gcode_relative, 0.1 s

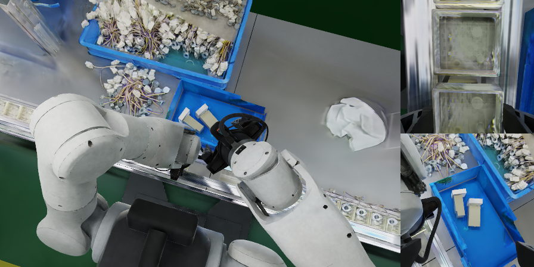R 278 -65 416, 39 37 -84, 85 -50 17, 79. L 233 39 149, 2 3 -100, 100 1 2, 51. Camera 100 -56 1114, 24 7 -97, 28 -96 1

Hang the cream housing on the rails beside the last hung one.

T1 G91 G1 X0.0 Y0.0 Z0.0 A0.0 B0.0 C0.0 S79.4
T2 G91 G1 X0.1 Y0.4 Z-1.0 A0.0 B0.0 C0.0 S38.1
